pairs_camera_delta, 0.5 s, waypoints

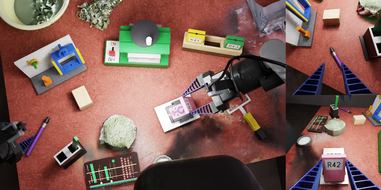R 133 27 1053, -81 43 39, -38 -90 21, 54. L -337 107 1045, 46 -30 84, 56 83 -1, 41. Camera 1120, 0 -23 -97

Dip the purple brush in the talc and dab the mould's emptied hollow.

R: position x=+0 y=+0 z=+0 rotation rx=+0.0 ry=-0.1 rz=+0.0 grip=-41 | L: position x=-10 y=+45 z=+14 rotation rx=-3.3 ry=+4.5 rz=-29.2 grip=-1
